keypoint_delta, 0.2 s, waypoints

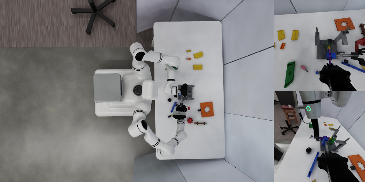R 370 1930 -53, 17 69 71, 98 -21 -3, 13. L 331 1951 50, 27 96 0, -2 0 -100, 6. Camera 2007, 0 100 3, 100 0 0

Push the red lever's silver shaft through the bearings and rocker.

R500501503514497499488503499 L500500500500501506500501494
